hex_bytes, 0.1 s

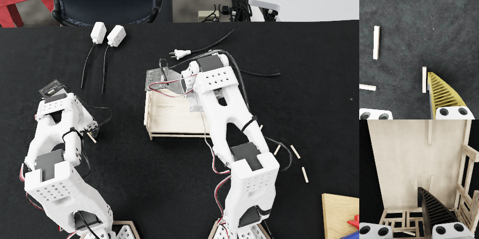R 37 464 260, -4 99 13, 5 -13 99, 3. L -185 532 217, -1 100 2, 75 -1 66, 11. Camera 545, 0 90 43, 100 0 0

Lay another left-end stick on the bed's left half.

7F480280B800800800DD480C8047FA800800800FFF
